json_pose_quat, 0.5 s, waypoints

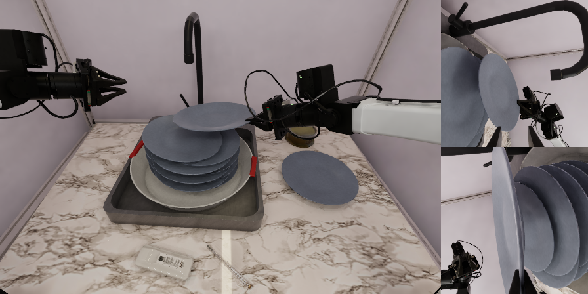R 429 -85 235, 47 77 -43, -32 -30 -90, 3. L 439 248 323, 55 -80 -24, -1 -30 95, 24. Camera -79 1 563, 77 -1 -64, 0 -100 2
{"right": {"position": [0.429, -0.085, 0.235], "rotation": [0.523, -0.799, 0.274, -0.115], "gripper": 0.003}, "left": {"position": [0.439, 0.248, 0.323], "rotation": [0.567, 0.771, 0.167, 0.237], "gripper": 0.024}}

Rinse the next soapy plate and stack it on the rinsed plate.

{"right": {"position": [0.377, -0.247, 0.274], "rotation": [0.545, -0.738, 0.322, -0.233], "gripper": 0.000}, "left": {"position": [0.424, 0.252, 0.195], "rotation": [0.502, 0.824, 0.204, 0.163]}}
